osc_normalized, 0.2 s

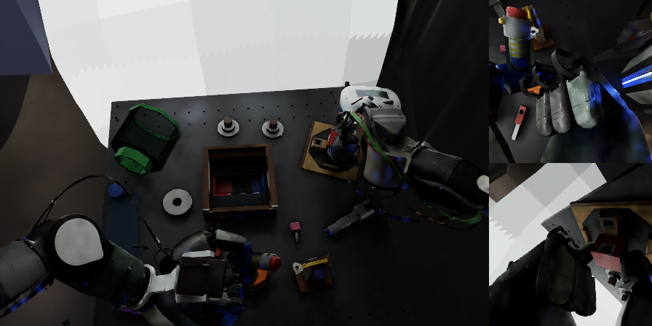R 559 -178 37, 27 59 -76, -91 41 0, 33, tips 40 98 66, 43 40 73, 23 74 2, 36 73 -13, 47 71 -29. L 337 25 119, 61 -69 -38, -71 -26 -66, 32, tips 35 -100 77, 32 -40 80, 25 -73 17, 41 -70 5, 56 -67 -8. Camera 160 47 690, 50 -6 -86, -13 -99 0

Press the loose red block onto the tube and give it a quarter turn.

[-0.001, 0.000, 0.015, 0.001, -0.002, 0.006, 1.00, 0.000, 0.000, 0.000, 0.000, 0.000, 0.000, 0.000, 0.000, 0.000, 0.000, 0.000, 0.000, 0.000, 0.000, 0.000, 0.000, 0.000, 0.000, 0.000, 0.000, 0.000, 1.00, 0.000, 0.000, 0.000, 0.000, 0.000, 0.000, 0.000, 0.000, 0.000, 0.000, 0.000, 0.000, 0.000, 0.000, 0.000]
